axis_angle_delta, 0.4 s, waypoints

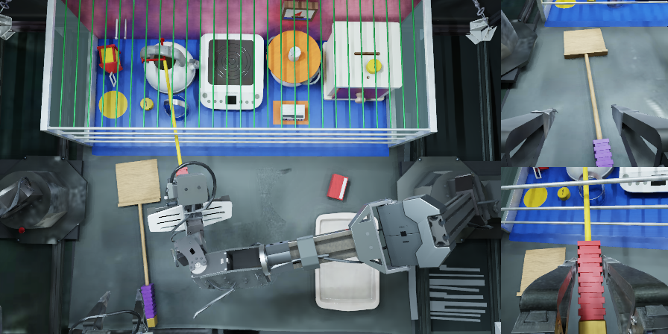R 39 119 139, 72 27 -63, 16 -96 -24, 23. L -197 241 112, 81 3 -58, 2 -100 -2, 53. Camera -1 -7 853, 9 -2 -100, 0 -100 2

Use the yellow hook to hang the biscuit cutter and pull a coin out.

right position: -1.0 0.2 -1.8; rotation: 0.14 -0.99 0.08 8.3; gripper: 0.0
left position: 0.0 -0.1 0.0; rotation: 0.01 0.99 0.11 0.3; gripper: 5.4
